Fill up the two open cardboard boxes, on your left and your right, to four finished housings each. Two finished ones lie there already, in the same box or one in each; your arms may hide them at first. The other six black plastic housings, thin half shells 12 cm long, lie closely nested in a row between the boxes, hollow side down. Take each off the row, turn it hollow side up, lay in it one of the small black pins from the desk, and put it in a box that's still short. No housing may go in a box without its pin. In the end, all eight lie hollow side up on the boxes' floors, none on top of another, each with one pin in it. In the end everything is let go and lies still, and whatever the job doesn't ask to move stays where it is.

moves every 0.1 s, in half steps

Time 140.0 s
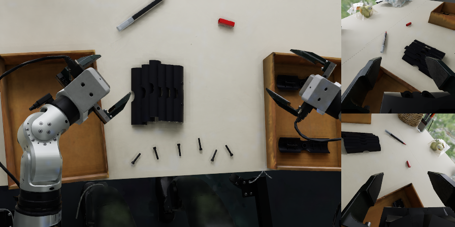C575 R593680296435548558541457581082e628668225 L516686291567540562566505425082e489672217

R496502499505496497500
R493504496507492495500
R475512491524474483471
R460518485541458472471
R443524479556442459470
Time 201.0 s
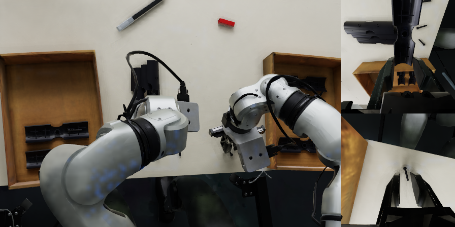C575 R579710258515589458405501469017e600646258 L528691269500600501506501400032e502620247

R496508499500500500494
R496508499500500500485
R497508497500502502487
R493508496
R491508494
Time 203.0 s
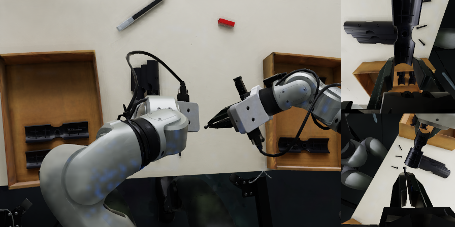C575 R559685269429566476462493592003e617632251 L528691269500600501506501400032e502620247

R441478506474588517499e529502480
R455486498483558513499
R472486498490530508499
R485492501497512505499
R492492500499504504499
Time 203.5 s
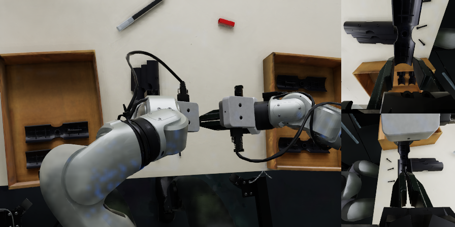C575 R553684270420560495495501600003e620632249 L528691269500600501506501400032e502620247

R494492501
R494492499
R494492501
R496494499
R498496500
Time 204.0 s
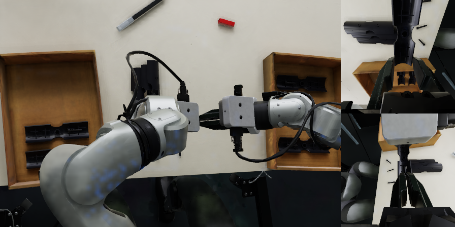C575 R552683270420560496495501600002e620632249 L528691269500600501506501400032e502620247

hold
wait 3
R480510500
R461520500
R465522501
R484516507
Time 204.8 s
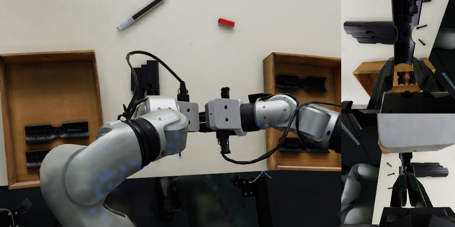C575 R547686269420559494494502600002e617634252 L528691269500600501506501400032e502620247

R497508505
R497504503
R498502502502500500514
R500502502502500500510
R524484501502498500506
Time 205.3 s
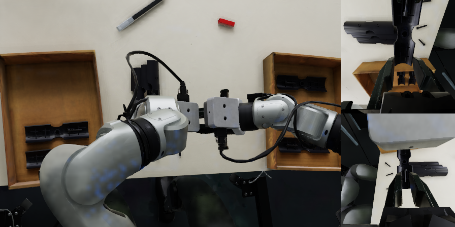C575 R547687270420559496496502600012e617635252 L528691269500600501506501400032e502620247

R551468501
R551478509524482493514 L489500502
R532500511546466486514 L479500504
R506520522570450478521 L451498510
R493530531584444473515 L428498513502498502490
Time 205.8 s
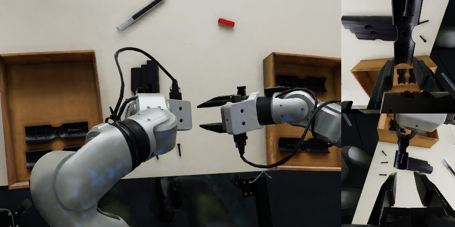C575 R554684273423564498481480596031e621632249 L525691270501600500507500400032e499620245

R482534537588438470508 L398494519
R482534543589438468500e464512525 L381494521502498502490
R482536545585434467500e458514526 L363492525503498505490
R481534551583432467500 L358494524
R476534552577430468500 L355494526501500504490
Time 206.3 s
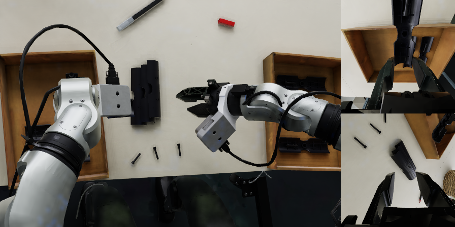C575 R548691280438578508434442547039e611634255 L500689274501600501512501401032e488622234

R480538553571430466500 L354496521499498504490
R482542545551448474500 L392510517
R484544537533468481500 L430524511
R490536527517486489500 L468520505
R494524519510496494500 L487510505
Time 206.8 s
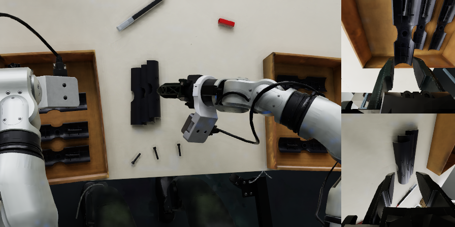C575 R542701287446583514416446500039e598638259 L479692277499600500513500401032e486627234

R501512515 L497502503
R502506509 L498504500
R505502507 L498502500e495508497
R505502505
R503502503 L497498503
